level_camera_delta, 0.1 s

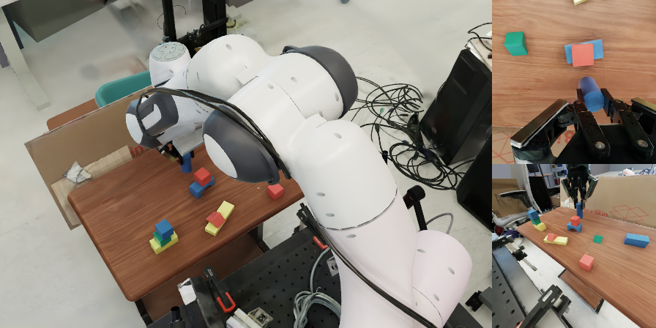R -149 1060 796, 1 100 0, -77 1 -64, 30. Camera 1146, 0 81 59, 100 0 0

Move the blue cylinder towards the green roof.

R532482521499500500470
